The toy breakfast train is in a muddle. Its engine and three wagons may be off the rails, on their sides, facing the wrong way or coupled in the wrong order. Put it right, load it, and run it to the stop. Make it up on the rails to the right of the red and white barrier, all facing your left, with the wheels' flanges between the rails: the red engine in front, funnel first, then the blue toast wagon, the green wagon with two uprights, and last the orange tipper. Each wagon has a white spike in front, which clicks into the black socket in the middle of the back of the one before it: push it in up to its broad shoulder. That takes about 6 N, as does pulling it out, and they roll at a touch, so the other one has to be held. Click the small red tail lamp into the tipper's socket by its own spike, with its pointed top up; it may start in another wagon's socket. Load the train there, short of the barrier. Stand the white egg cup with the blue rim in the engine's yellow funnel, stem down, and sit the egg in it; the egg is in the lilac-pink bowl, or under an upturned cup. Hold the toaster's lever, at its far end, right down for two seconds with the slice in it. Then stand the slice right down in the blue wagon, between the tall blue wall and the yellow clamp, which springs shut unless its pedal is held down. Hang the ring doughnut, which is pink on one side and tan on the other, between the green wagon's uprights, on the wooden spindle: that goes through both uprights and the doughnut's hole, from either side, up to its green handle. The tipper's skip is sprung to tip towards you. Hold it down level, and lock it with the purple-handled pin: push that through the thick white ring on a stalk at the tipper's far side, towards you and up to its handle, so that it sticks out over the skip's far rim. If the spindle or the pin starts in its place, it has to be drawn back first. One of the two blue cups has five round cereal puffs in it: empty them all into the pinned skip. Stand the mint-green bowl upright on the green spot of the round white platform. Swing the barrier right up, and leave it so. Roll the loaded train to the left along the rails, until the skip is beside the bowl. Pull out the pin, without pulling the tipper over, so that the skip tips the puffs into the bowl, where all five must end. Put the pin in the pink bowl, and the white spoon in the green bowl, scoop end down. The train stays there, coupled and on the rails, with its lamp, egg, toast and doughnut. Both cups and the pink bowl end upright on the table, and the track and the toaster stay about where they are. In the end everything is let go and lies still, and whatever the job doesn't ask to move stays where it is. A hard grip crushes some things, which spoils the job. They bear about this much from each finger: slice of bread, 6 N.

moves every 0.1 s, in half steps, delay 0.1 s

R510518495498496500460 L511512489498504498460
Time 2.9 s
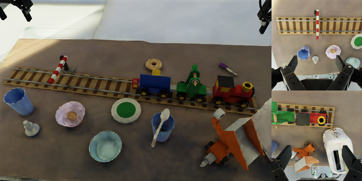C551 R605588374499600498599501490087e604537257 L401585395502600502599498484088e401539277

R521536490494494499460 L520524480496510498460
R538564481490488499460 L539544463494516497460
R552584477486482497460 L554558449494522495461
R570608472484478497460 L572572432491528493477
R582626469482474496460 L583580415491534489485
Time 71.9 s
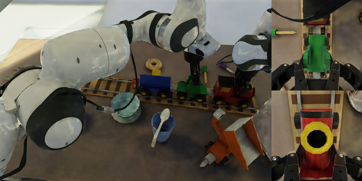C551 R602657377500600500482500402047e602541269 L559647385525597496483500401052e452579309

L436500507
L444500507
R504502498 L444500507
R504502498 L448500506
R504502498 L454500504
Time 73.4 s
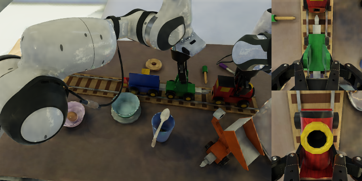C551 R602657377500600500481500402047e602541269 L547647387522597496483500401052e445571307

L488500499499500492490
L488500499499500492490
L488500499499500492490
L488500499499500492490
L488500499499500492490
L488500499499502494490
L490500499
L494500499
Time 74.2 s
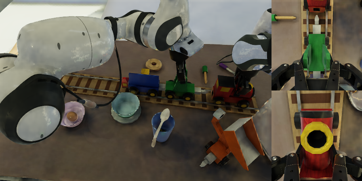C551 R602657377500600500481500402047e602541269 L546647387524597496484500401052e444569307

hold
hold
hold
hold
hold
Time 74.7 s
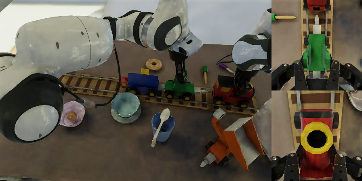C551 R602657377500600500481500402047e602541269 L546647387524597496483500401052e443569307

hold
hold
hold
hold
hold
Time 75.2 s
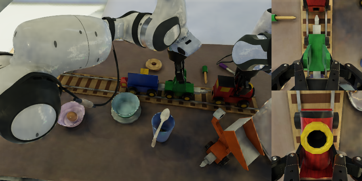C551 R602657377500600500481500402047e602541269 L546647387525597496483500402052e443568307

hold
L502502498498498500524
L502502498498498500524
L502502498498498500524
L500502496498500500518
L497506488496500502505
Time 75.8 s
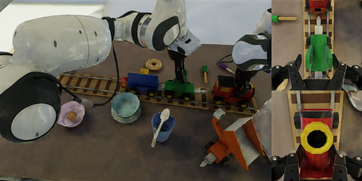C551 R602657377500600500481500402047e602541269 L546646388526596497483502401074e443568307

L499506486
L501506486
L501506486
L501506486
L501506486
L501506486
L499506486
R502478498 L493486489
R502456498 L487464491
R502414498500496500490 L462436497
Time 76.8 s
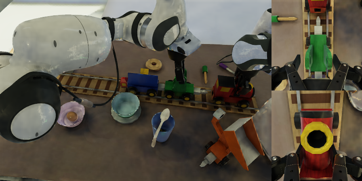C551 R602657377500600500481500402047e602541268 L546646388526596497482502402076e442567307

R500374498500494500490 L438412501496498504500
R496348500502486500490 L414424507497498506500
R495334508506478501490 L400444507497500508500
R493332517510472501490 L394470505497500508500
R494368519510478501490 L421492497497500506500
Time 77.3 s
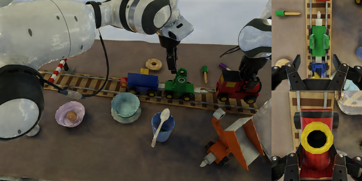C551 R603644374500600495487495401047e603539264 L535633390524597497483501401076e437562304

R473392512510476501490 L421498495499500508500
R454410504508470499490 L417496495499500508500
R438414497508466499490 L405492498499500508500
R419422491508464499490 L394488503501500510500
R408428486510466501490 L388486504499500510500
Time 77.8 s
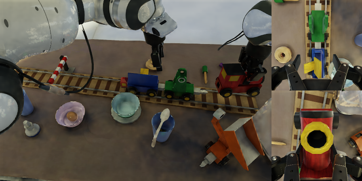C551 R598633372500600495504495400047e602538259 L521632392521598497483501401076e430556302

R404436480510466501490 L388484502499500510500
R429444486510474501490 L417488497499500508500
R428450482508474501490 L419488495499500508500
R426450480508474501490 L417490497499500508500
R416450475510470503490 L406488500499500508500
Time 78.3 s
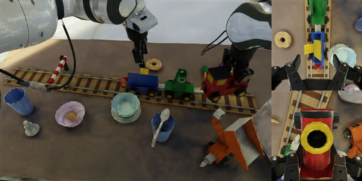C551 R583631367501600495521495402047e601537255 L505629395517598497483500401076e424551298

R432448484510476503490 L422490499501500508500
R426448480510476503490 L418488499501500508500
R422446481510474503490 L413486497501500508500
R410448476510470505490 L404486500499500510500
R426448482510476505490 L422488499499500508500
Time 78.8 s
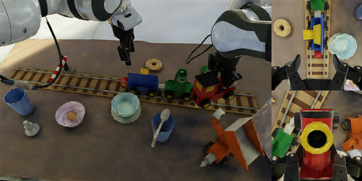C551 R570631362502600495535494406047e599537253 L491628397515599498483501401076e420548295

R422448481510476505490 L418488501501500510500
R420448481510474505490 L414488501501500510500
R410448478511470507490 L402486502501500512500
R424450484511476507490 L418488501501500510500
R420450481509476507490 L414486501501500512500
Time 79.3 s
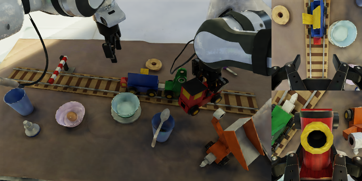C551 R557631356503600495549494413047e598536251 L478626399513599498484500401076e416546292

R416450479509474507490 L410486502501500512500
R404448476509470509490 L398486505501502514500
R420448483509476509490 L416488503501502514500
R414448483509476509490 L412486504501502514500
R410448484509474509490 L410486504501500514500
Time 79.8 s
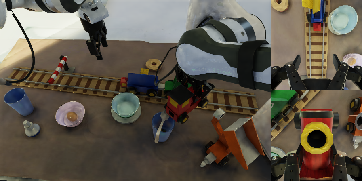C551 R544631350504600496561494421047e596536250 L464624400510599498484500401076e413544290

R398450479507470509490 L398486505503500516500
R413450487507476509490 L416488503501500514500
R407450488507476511490 L416486501501502514500
R401450490505474512490 L416486501501502514500
R391452487505472512490 L408486502501502514500
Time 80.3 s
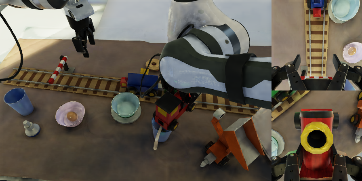C551 R533631344505600497572494431047e594536249 L451622403507600499484500401076e410543289

R403452496505478512490 L426488500501500512500
R397456495505476512490 L436488498501500512500
R393456493503474512490 L444490497501502512500
R383456490503470512490 L446490497501502512500
R400456499503476510490 L453492496501502512500
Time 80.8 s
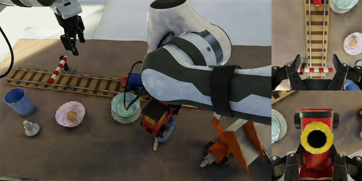C551 R520630338504600498582495443047e592537249 L441621404505600500484501401076e409543288

R397456495503476510490 L461492495499500510500
R395456493503474510490 L471494492499500510500
R387456490503470508490 L477494492499502510500
R405456496503476508490 L479494494501502510500
R401456494503474508490 L479494494501502510500
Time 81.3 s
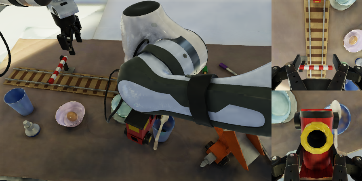C551 R506630333503600498589496455047e588538253 L438621404504600500484501401076e408543287

R399458493505472506490 L479494494501500510500
R391460487505468506490 L479494494501500510500
R407458494505476506490 L479494494501500510500
R413482495503472506490 L479494494501500510500
R422504499503466506490 L479494494501500510500
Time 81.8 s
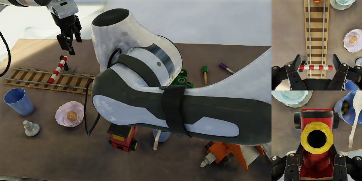C551 R493631328503600498595497470047e584540257 L438621404504600500484501401076e408543287

R428514502503466508490 L483494493499500508500
R436530507503468510490 L490496495
R445542515505468510490 L496498496
R457548516505470510490
R463552515505474510490
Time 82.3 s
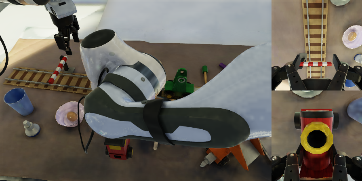C551 R487642326504600497599496488047e579543262 L436620403500600500483500401076e408542287

R465546513507480509490
R467520513507488509490
R467510513507492509490
R465502513507494509490
R465492515507496509490
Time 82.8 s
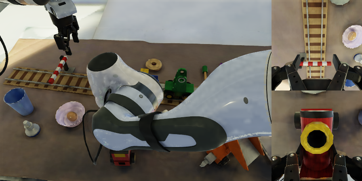C551 R487656326504600496600495497047e577545266 L435620403500600500483500401076e408542287

R465492515507496509490
R463490515507496509490
R463484515507496509490
R463484515507498509490
R465490513507498509490
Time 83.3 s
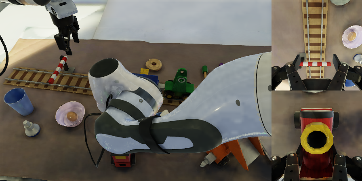C551 R487660326504600497600496498047e576546268 L436620403500600500484500401076e408542286

R465494513507498509490
R465498511505498510490
R467504511505498508490
R467510511505498508490
R467510511505498508490
R467510509505498508490
R467510509505500508490
R467510509505500508490
R467510509505500508490
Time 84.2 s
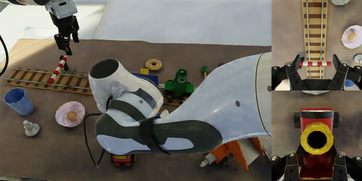C551 R487660327504600498600496498047e576546268 L436620403500600500484500401076e408542286

R467510509503500508490
R466510507503500508490
R466510507503500508490
R466510507503500508490
R466510507503500508490
R466510507503500508490
R466510507503500508490
R466510507503500508490
R466510507503500508490
R470508505503500506490
R476508502
R480508502
R482508502
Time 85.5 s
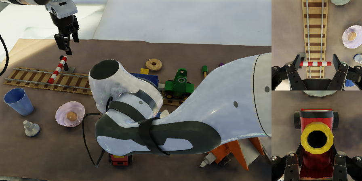C551 R485660327501600499600499499047e576546268 L436620403500600500484500401076e408542287

R482508502
R482508502
R496502500498500500525 L500498500500500498468
R510498499498502496525 L500498500500500498468
R510498499498502496525 L518502498500500498469
R510496499498502496518 L534504495500500500485
R506470501498502498506 L562506493
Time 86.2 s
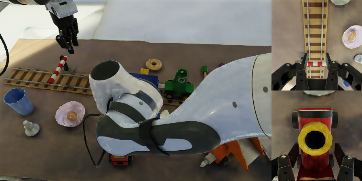C551 R486662327502600499600498498069e576546268 L436620403500600500484500401045e409542287

R502446502 L584508491
R500416502 L607512489
R500388502500504498500 L619514488
R502356498500516500500 L632516489
R503336492498530500500 L640516490
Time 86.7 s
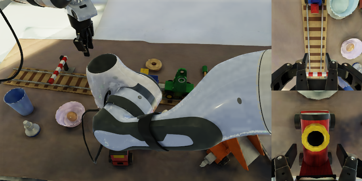C551 R485655329503600499600497497072e576545267 L454622400500600499484499401044e412544289

R509320493498550502500 L636516492
R518314494498566504500 L628514495
R550346520498576504500 L610512497
R580380543496582504500 L594510498
R610426567495580506500 L574508500
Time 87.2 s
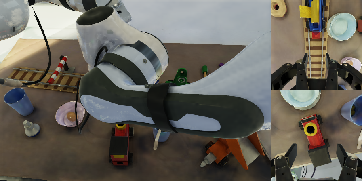C551 R489628332504600502593497463072e581542261 L479625397499600500483499401044e419547293

R625458580495578506500 L558504501
R634474583495578506500 L536500503
R635480579495576506500 L518498502
R633478573495576508500 L506496503
R631476571497576508500
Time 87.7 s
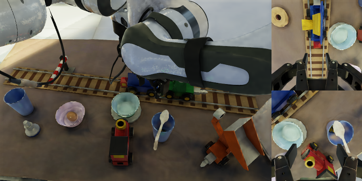C551 R513624353504600501563498422072e587540261 L488626397499600499483499401044e423550297

R629474571499576508500
R625474574499576510500
R617474572499572510500
R609474575499570510500
R582488565499564512500
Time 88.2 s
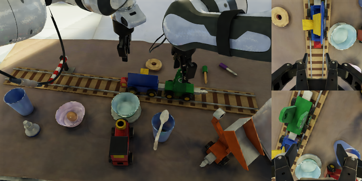C551 R541624370504600500520499402072e592540264 L488625397499600500484500401044e423550297

R557502557499560512500
R523522538499548510500
R500532524499540510500
R485520511499526510500
R482504504499516510500
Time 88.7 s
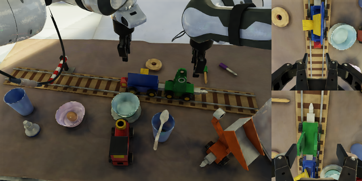C551 R554629379502600500487500401072e593541268 L488625397499600500484500401044e423550297

R486488497499508510500
R486480495499506510500
R488478495499504508500
R488478495499504508500
R488478495499504508500
R488478495499504508500
R488478495499504508500
R488478495499504508500
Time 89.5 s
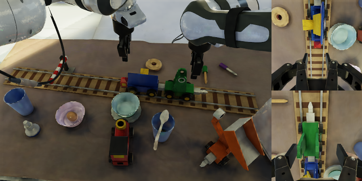C551 R553631380502600500483500401072e593542270 L488625397499600500484500401044e423550297

R490478497501502508500
R496482496
R499486494
R501490494
R501492494
